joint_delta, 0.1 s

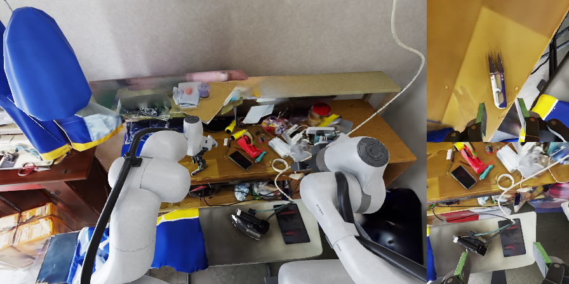R joints -2 -64 -7 -161 -4 127 -5, 351 -320 406, 49 0 -87, 2 -100 1, 87. L joints -17 35 2 -102 -2 136 44, 636 100 71, -1 0 -100, -83 -56 1, 48. Camera -101 41 1079, 67 -3 -75, -6 -100 -1

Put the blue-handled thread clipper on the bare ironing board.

L501519500501500516500501
